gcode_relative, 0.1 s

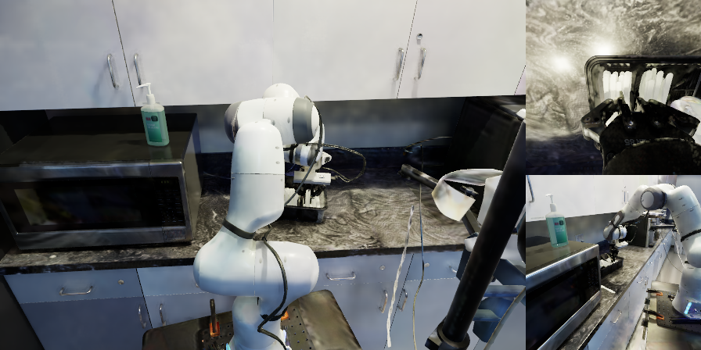R 540 -353 59, 3 -2 -100, 39 92 -1, 21. Camera -465 112 818, 83 -23 -50, -26 -96 0

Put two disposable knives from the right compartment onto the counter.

G91 G1 X0.0 Y0.0 Z-0.5 A0.0 B0.0 C0.0 S21.7
